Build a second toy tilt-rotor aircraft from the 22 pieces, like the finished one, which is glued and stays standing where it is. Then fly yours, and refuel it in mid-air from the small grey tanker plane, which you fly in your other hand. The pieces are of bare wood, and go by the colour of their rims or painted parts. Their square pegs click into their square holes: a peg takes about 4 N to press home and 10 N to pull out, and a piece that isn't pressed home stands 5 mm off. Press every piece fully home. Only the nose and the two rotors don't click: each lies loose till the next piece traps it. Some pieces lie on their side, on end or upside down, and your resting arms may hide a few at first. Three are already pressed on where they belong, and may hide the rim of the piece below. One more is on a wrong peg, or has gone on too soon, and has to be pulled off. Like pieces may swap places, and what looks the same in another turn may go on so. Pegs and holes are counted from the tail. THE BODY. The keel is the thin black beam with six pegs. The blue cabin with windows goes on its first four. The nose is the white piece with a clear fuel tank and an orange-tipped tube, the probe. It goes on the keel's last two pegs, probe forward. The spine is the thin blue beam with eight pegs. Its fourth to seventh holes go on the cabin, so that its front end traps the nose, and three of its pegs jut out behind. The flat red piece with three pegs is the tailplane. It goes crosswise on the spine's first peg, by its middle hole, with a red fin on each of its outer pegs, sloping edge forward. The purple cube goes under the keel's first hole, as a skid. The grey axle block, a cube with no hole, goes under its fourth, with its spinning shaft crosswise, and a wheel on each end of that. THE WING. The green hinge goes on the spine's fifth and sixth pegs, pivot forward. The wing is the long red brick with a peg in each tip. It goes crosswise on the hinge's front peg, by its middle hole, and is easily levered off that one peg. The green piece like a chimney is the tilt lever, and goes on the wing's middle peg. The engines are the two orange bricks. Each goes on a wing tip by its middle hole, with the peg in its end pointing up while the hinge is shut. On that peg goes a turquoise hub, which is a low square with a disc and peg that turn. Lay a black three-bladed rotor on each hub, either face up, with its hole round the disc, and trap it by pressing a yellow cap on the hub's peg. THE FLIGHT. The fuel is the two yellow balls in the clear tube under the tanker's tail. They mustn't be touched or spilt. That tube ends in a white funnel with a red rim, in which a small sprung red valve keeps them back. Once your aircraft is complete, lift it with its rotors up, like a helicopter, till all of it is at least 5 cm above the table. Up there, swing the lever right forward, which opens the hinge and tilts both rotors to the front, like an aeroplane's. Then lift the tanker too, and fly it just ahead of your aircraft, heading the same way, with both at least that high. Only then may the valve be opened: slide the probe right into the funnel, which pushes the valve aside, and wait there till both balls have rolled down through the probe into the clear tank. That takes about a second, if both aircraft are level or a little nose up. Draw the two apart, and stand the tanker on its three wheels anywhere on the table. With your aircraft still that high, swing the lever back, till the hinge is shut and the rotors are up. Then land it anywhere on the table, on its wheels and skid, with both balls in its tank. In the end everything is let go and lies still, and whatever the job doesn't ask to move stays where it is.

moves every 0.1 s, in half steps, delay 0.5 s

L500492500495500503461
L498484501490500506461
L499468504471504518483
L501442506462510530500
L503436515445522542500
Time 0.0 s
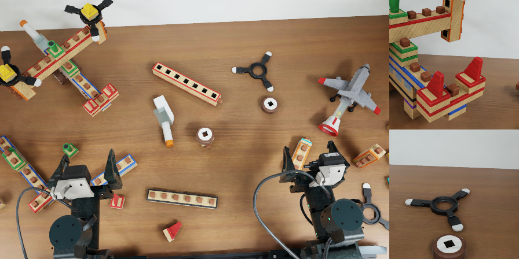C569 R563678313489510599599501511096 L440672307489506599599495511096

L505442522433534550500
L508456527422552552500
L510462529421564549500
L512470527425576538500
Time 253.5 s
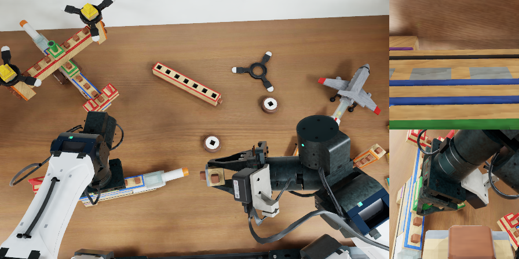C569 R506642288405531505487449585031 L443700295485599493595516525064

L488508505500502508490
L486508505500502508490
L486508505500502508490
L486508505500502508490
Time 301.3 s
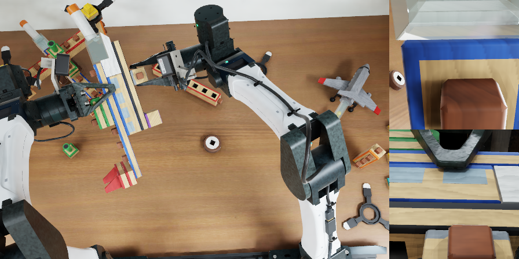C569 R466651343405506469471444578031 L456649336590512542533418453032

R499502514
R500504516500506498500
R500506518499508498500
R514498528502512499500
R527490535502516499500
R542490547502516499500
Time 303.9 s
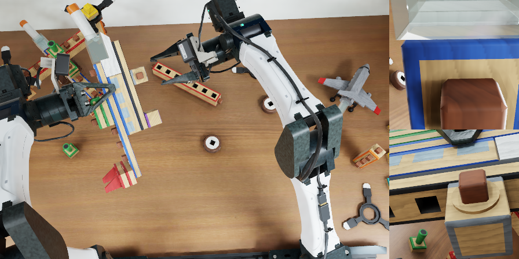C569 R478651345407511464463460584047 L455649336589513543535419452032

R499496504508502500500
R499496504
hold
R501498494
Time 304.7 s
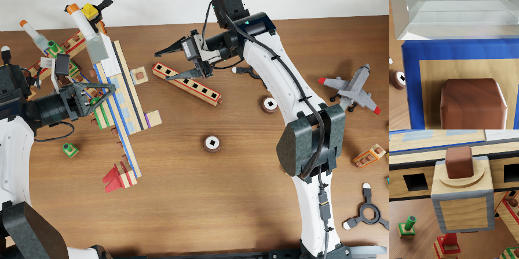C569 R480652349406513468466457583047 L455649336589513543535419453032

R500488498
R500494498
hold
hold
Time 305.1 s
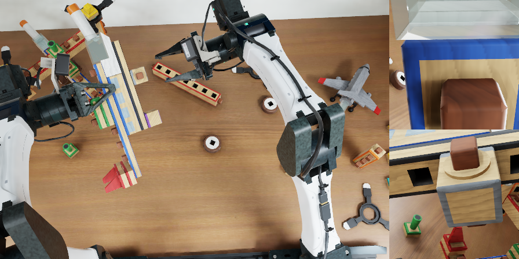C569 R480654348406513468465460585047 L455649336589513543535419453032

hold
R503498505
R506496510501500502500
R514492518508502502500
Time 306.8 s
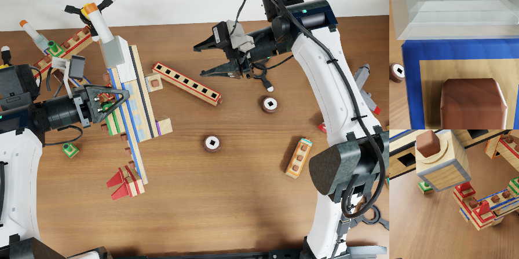C569 R504641344408539491483483597047 L469642326589523539544432442032

R487568493469514476514 L437526506517444549490
R477586486460516470500 L434528519509448539490
R468614478448524457500 L439526533503454530490
R469634476442532449500 L449524535498462524490
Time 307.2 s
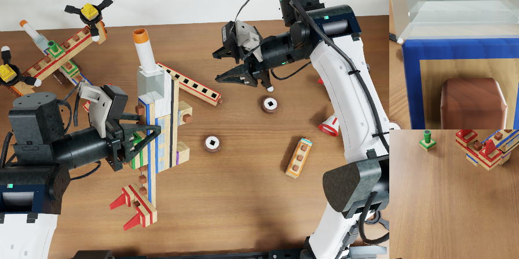C569 R510645343414551499497497600055 L481636307578539549562461432032

R479652475438546438500 L460518532498472518490
R488664474438554430500 L469514526497478514490
R501668471444564423500 L476512523497484512490
R510668467451570421500 L478510522498486510490
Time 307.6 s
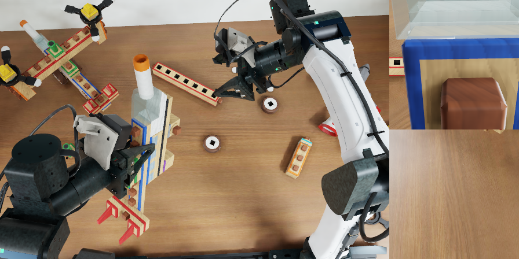C569 R509654342421561497506512599077 L477636302559546567579483441032

R520658466462576419500 L481508520500486510490
R529650466472578417500 L483508521500486510490
R535628475483576422500 L483508519500488508490
R541610485494574429500 L486504515499490506490
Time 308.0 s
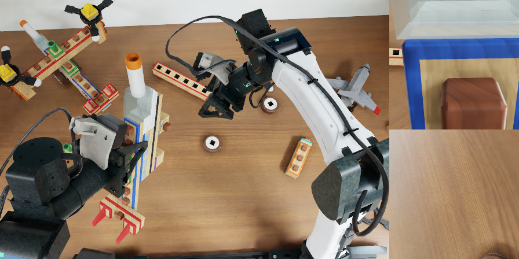C569 R504672335439579491530533589077 L473638303551548571584487448032

R539582499503562443500 L491500510499494504490
R536564504507552454500 L495496505
R530546513508540467500 L498492501
R525536516508530473500 L500490500
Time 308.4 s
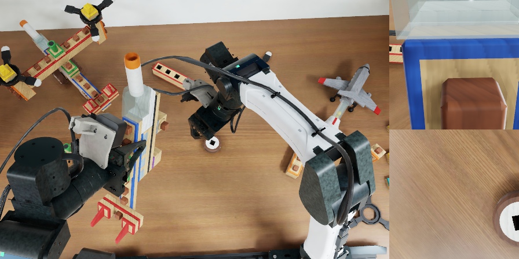C569 R505693328469595490569530566077 L472639304548550572586488451032

R518532510505518481500 L500490498
R511532505502510484500 L500490498
R506530499499504487500 L500490498
R505530497498500489500 L502490499
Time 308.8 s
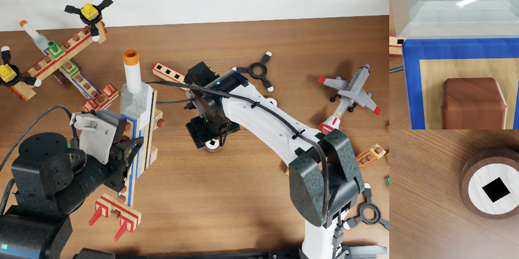C569 R509702326490599496590510542077 L471640306544552573588490454032

R505530497496498489500 L502494499
R503528497496498489500
R502522499498498491500
R502512500
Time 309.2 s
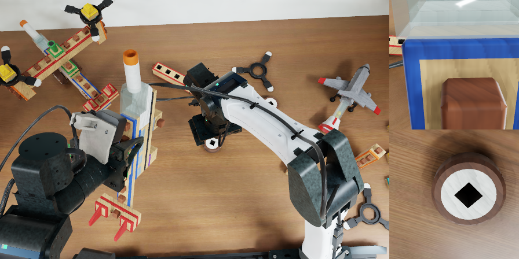C569 R511702328496600501595504532077 L471640306544552573588490454032

hold
hold
hold
hold
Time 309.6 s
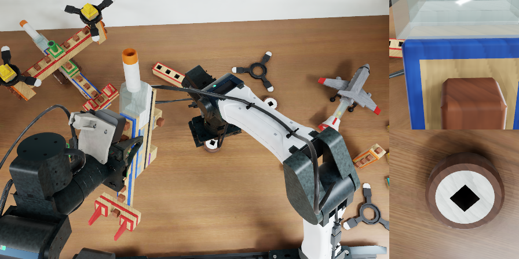C569 R511706328499600500595501533077 L471639306544552573588490454032

hold
hold
R503510495496500499500
R508522492495500497500
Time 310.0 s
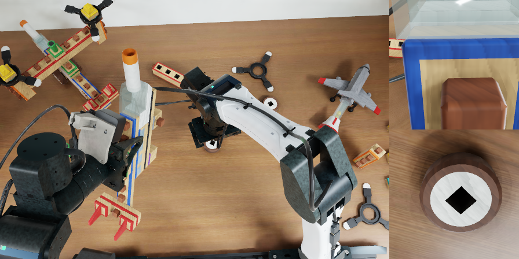C569 R511706328501600500595499533077 L471639306544552573588490454032

R509544490493500496500
R511562490493500496500
R508564492
R507558496496500499500
R504544499
R504536499
R504532499500500502500
R504530499
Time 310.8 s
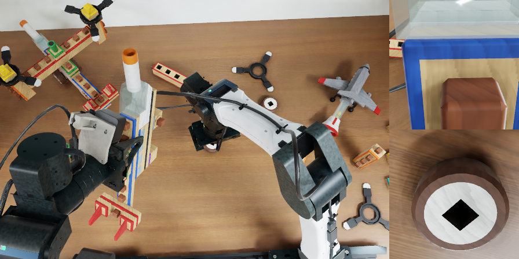C569 R512715327503600497594498533077 L471639306544552573588490454032

R504518501500500502500
R499512506501500502500
R499506504
R504504501
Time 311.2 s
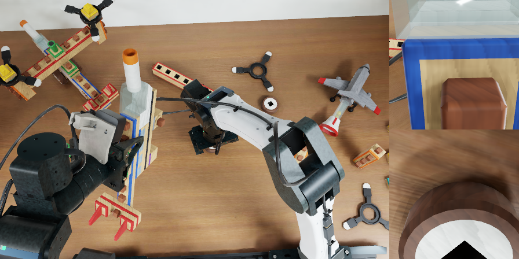C569 R512720328502600498595499533077 L471639306545552573588490454032

R504504499
R504504499
R504504499
R504504499
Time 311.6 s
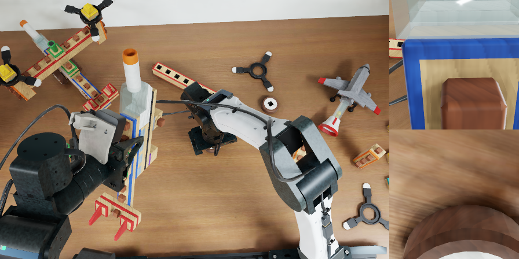C569 R511723328501600500595499533077 L471639306545551573588490454032

R504504499
R505504497
hold
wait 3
R498498500500500502460
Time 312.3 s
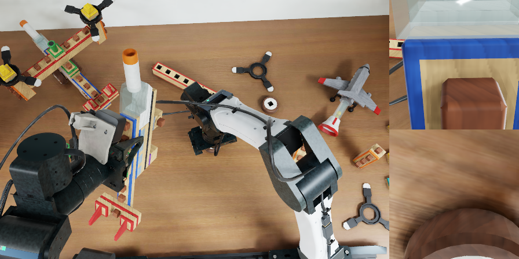C569 R511723328501600500595499533077 L471639306545551573588490454032

R498498500500500502460
R500500500500502502460
R500498502500502500460
R500498502500502500460
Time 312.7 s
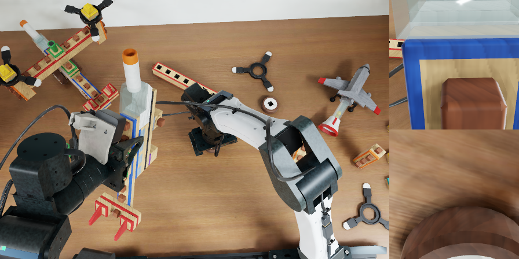C569 R511723328501600500594499533077 L471639306545551573588490454032

R500498502500502500460
hold
hold
hold
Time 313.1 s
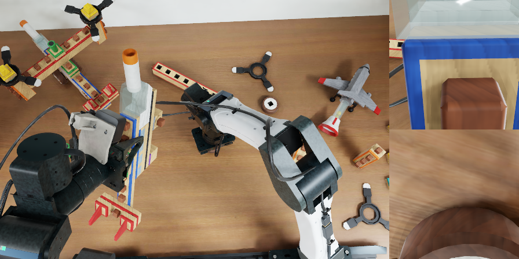C569 R511724328501600500594499533051 L471639306545551573588490454032

hold
R494482507503500503490
R489468512507500506490
R484430517510498509490
R479394518514498511490
R475368509522492522490
R474360496530484532490
R469366484536474539490
R467382476541466545490
R458388470547458546490
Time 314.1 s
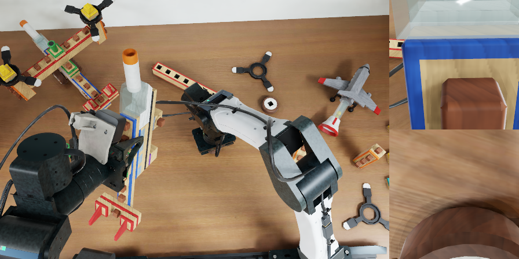C569 R512722327502600498594499533051 L471639306545551573588490454032

R456388461551452547490
R458382453557450546490
R465382449559450545490
R473384438561450539490
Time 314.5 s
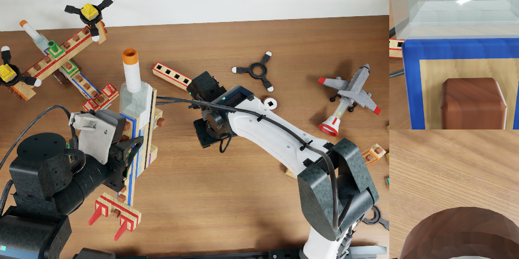C569 R509701329485598515592508538051 L471639306545551573588490454032

R479386433563452537490
R485392425566454534490
R492396420568456533490
R496410421564460525490
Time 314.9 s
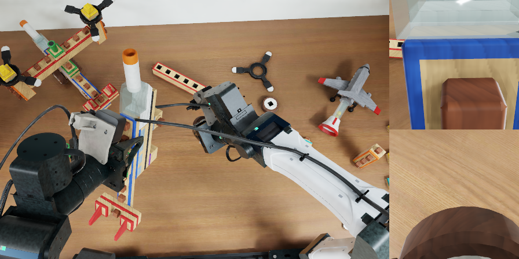C569 R503683326455581538579516559051 L471639306545551573588490454032

R497420423560464522490
R493440435552470516490
R490456444542474512490
R469478468530478505490
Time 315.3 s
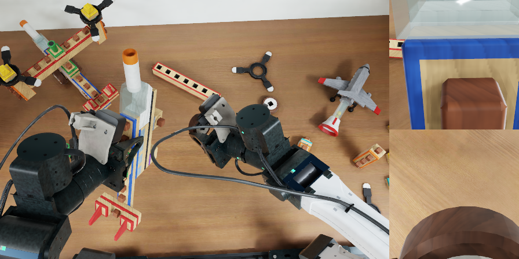C569 R501661317428545552560504580051 L471639306545551573588490454032

R452492487520482501490
R449498498515488499490
R458494504510494500490
R477476503511498505490
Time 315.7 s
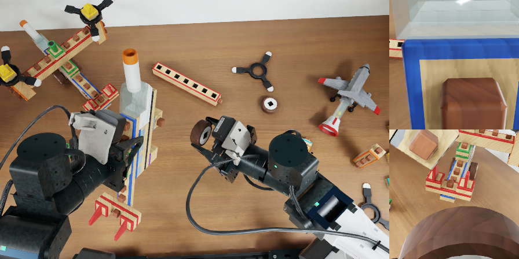C569 R501650310417521552550488586051 L471639306545551573588490454032

R489460502514500510490
R496458499512502509490
R496466499509502506490
R497472497507502504490
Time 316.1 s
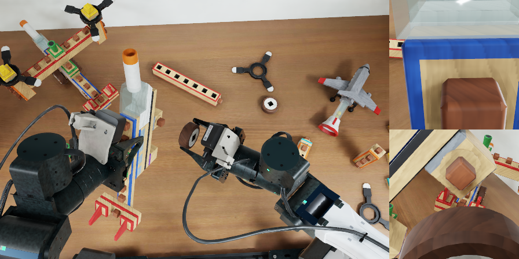C569 R494651309413517546543481588051 L471639306545551573588490454032

R497472497507500504490
R497470497507500504490
R497470497507500504490
R497474497507500504490
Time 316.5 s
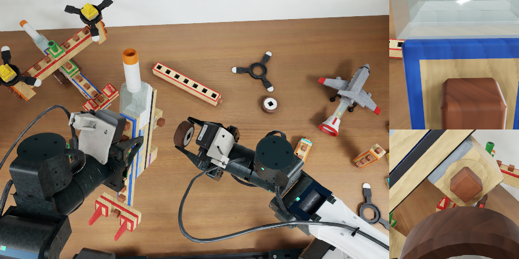C569 R493649310413514547543479588051 L471639306545551573588490454032

R499480498505500503490
R500488498
R500488498
R500490498
R500494500
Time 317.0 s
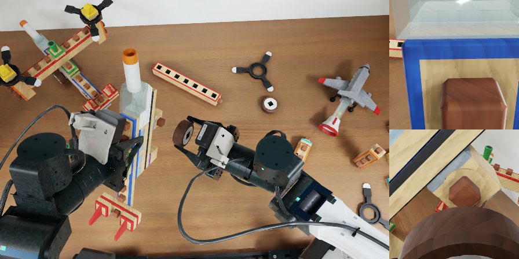C569 R492647309412513547543478587051 L471639306545551573588490454032

hold
hold
hold
hold
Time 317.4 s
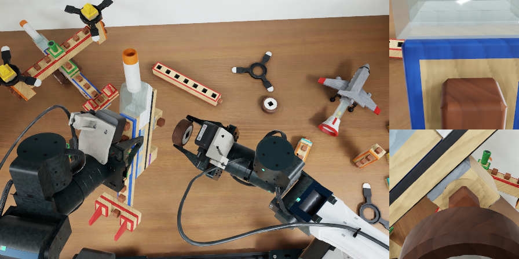C569 R492647309413512547544478587051 L471639306545551573588490454032

R493506503
R485512505499498498490
R475518511
R468518515
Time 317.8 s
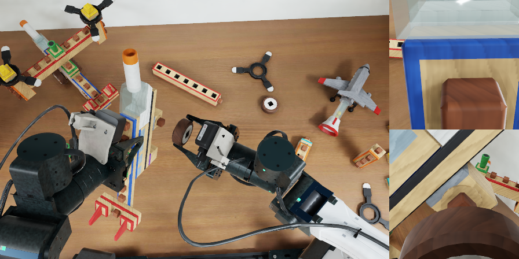C569 R492646309412511547544477587051 L471639306545551573588490454032

R472508516498500500490
R478504515500502500490
R487502511
R492502508500502500490
R497504505
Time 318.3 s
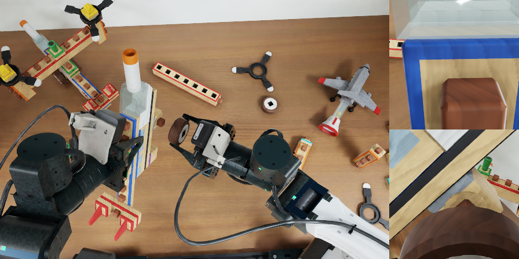C569 R490646310412511546543477587051 L471639306545551573588490454032

R497508505
R497512503
R497512503
R497512503
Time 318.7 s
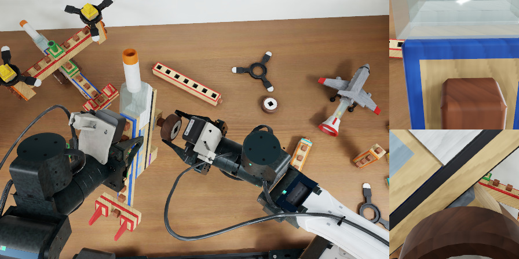C569 R487645312412509547543476587051 L471639306545551573588490454032

R497510503
R498506501
hold
hold
hold
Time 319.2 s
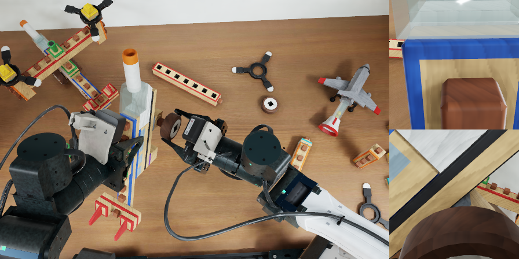C569 R487645312412509547544476587051 L471639306545551573588490454032

L502500499
L505500497500504500490
L507500497
L507500497502504500490
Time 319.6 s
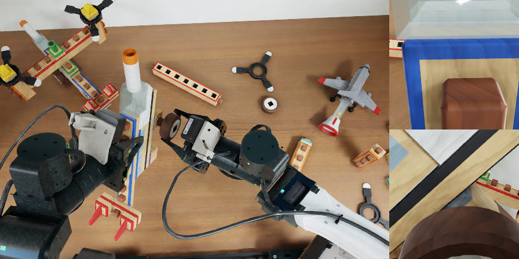C569 R486646312412510547544476587051 L471639306545551573588490454032

L509500496
L509500496500504500490
L506502499
hold
hold
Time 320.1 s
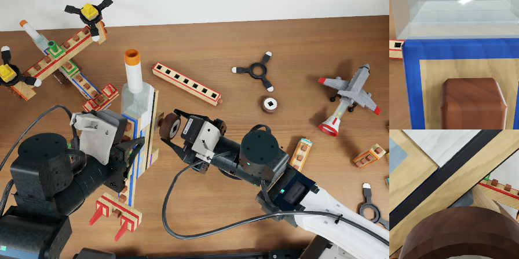C569 R486646312412510547544476587051 L472639305546551573587490452032

hold
hold
hold
R495504497 L502500499
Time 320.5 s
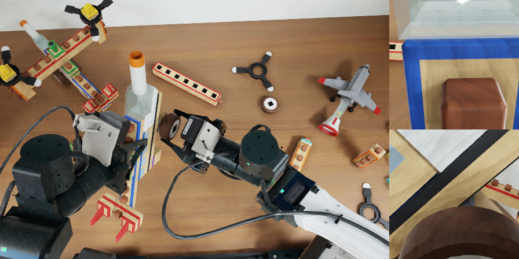C569 R486646312412510547544476587051 L473639305547551572586490451032

R488510491499498498490 L505498497500502500490
R487512493497500497490 L520496486499512496490
R486514497497502497490 L535492475498522489490
R490514500497504497490 L548490464497532485490
R491516504497504497490 L560486453494540480490
R496502507498502500490 L566486448495544478490
R498492510 L569484442493548476490
R499518506495498497490 L569484442493548476490
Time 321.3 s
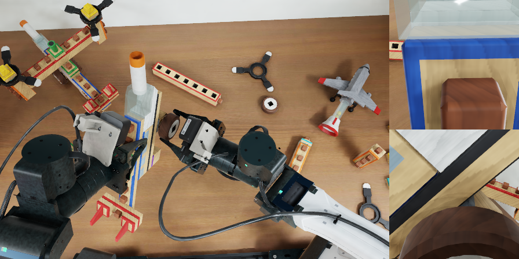C569 R486647313413510549545476586051 L473639305546551572587491451032

R499544504492496492490 L569484442495548476490
R490534491494494499490 L569484442495548476490
R484522482500494502490 L569484442495548478490
R490504489501500504490 L569484442495550478490
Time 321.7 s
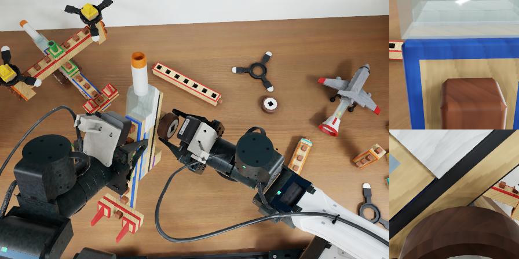C569 R485647313414511550546476585051 L473639304547551572587490451032

R493486496501506504490 L569484442495550476490
R501508504497506497490 L571484443493550476490
R506530510492506492490 L571484441493550476490
R503518505493500494490 L563486449495546478490
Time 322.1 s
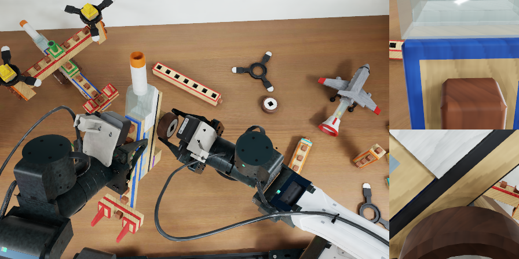C569 R485647313414510550546476585051 L473639304546551572587490451032

R500508500496496499490 L555490458494540480490
R500502498500496502490 L535494475497524487490
R502498499 L512498495499510496490
R502498499500498502490 L497500503500500500490
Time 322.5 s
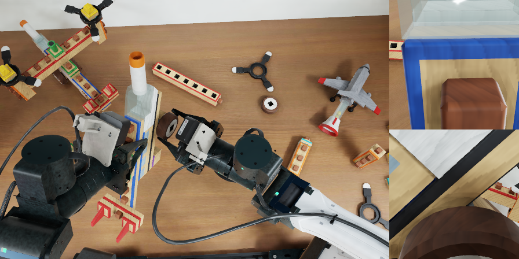C569 R485646313415510552548476584051 L473639304547551572587490451032

R502496499 L485502511503492505490
L488500509503492505490
R502498499 L489500510503494505490
R502500499 L495500505501498502490
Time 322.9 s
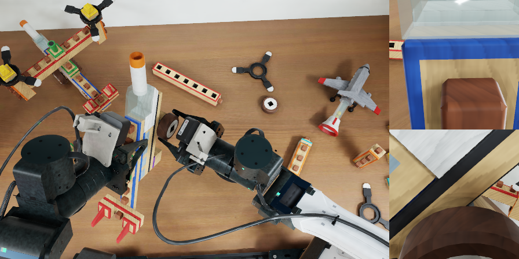C569 R485646313415510551548476584051 L473639304547551572587489451032

L500500502502502500490
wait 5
R500504498
R500504498
R500504498
R500504498 L500504500
R500504498
R500504498 L500504500
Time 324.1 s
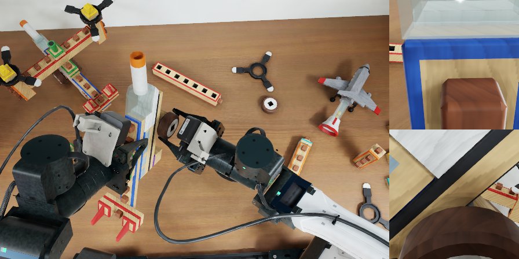C569 R485646313414509551548476585051 L473638304547550572586490450032

R500504498 L500504500
R500504498
hold
hold
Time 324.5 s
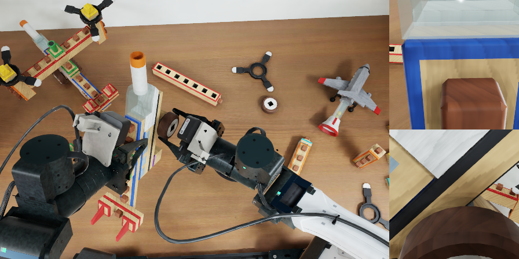C569 R485646313414509551548476585051 L473638304548550572586490450032

hold
hold
R500500498500500500526
R500500498500500500526
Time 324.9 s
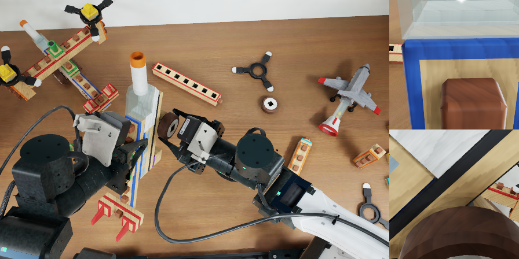C569 R485646313414510551548476585051 L473639304548551572586490450032

R500502500500500500521
hold
R500506502
R501506502
R515496497500502500500
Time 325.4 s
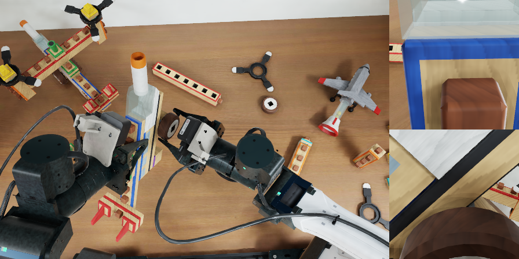C569 R485646312414509550547476585065 L474639304548550571586490449032

R529488490501504502500
R555478478505504505500
R573474468505504505500
R563488470
R545498474499500498500
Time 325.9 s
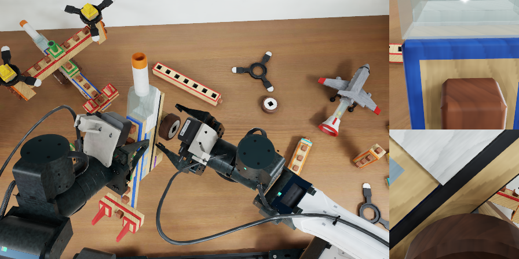C569 R486646312414509550547476585075 L474639304549550571585489449032

R520518486496498493500
R508522494494498492500
R500516500495498495500
R500512500
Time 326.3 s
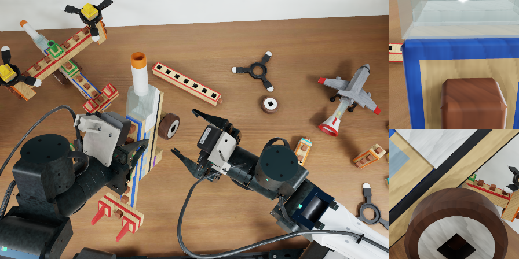C569 R495643308415506552549476584075 L473639304548551572586490450032

R500506502
R501506502
R501506502
R501506502
